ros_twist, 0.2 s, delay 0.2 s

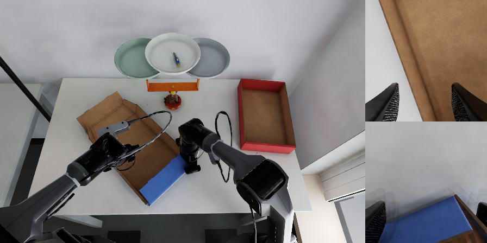R 289 -37 23, -7 8 -99, -96 -29 4, 93. L 251 185 121, 21 14 -97, 44 -90 -4, 54. Camera -3 1 850, 48 -3 -87, 1 -100 3

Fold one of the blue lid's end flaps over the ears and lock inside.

right_twist: {linear: {x: 0.001, y: 0.000, z: 0.004}, angular: {x: 0.00, y: 0.00, z: 0.00}}
right_gripper: {position: 0.094}
left_twist: {linear: {x: -0.038, y: -0.075, z: -0.002}, angular: {x: -0.04, y: -0.10, z: -0.67}}
left_gripper: {position: 0.055}
